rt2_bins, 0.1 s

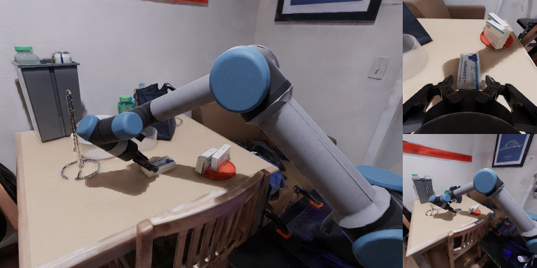R 632 268 35, -1 -70 -71, -100 2 -1, 85. Camera -61 643 526, 67 -61 -41, -65 -76 6

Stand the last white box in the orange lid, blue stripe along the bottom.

0 128 127 127 129 129 128 78
